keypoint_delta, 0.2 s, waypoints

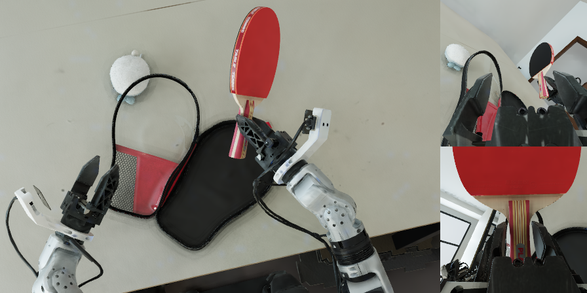R 45 788 343, -62 8 78, 49 82 31, 35. L -191 785 259, 42 -21 88, 54 -73 -43, 84. Camera 949, 0 94 35, 100 0 0

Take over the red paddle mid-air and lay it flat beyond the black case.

R485489488508497501471440484 L515505499502479479527485494
